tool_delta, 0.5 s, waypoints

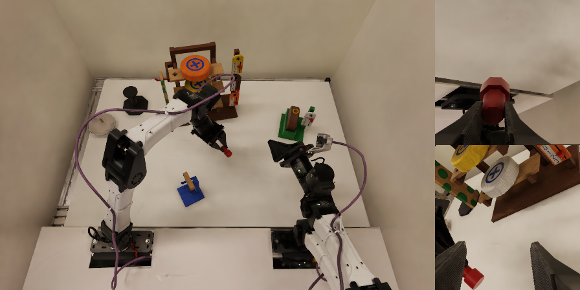R 201 733 438, -34 -4 94, 68 67 28, 45. L 24 803 461, 36 93 -3, 68 -24 69, 15. Camera 964, 1 86 50, 100 -1 0

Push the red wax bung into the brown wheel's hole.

R478417460534494541499 L457521429478444501485
